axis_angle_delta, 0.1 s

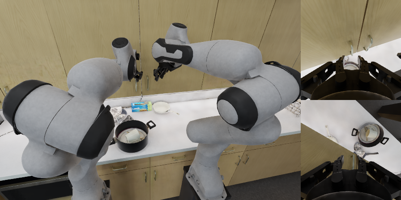R 396 -136 505, 37 16 -91, -55 83 -8, 38. L 422 21 493, 59 -18 -79, -33 -94 -3, 38. Camera -451 86 889, 83 -16 -53, -19 -98 0

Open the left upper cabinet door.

right position: 0.9 1.8 1.3; rotation: 0.42 -0.18 -0.89 8.4
left position: 2.2 -0.8 -2.1; rotation: -0.82 0.51 0.26 1.9; gripper: 3.8
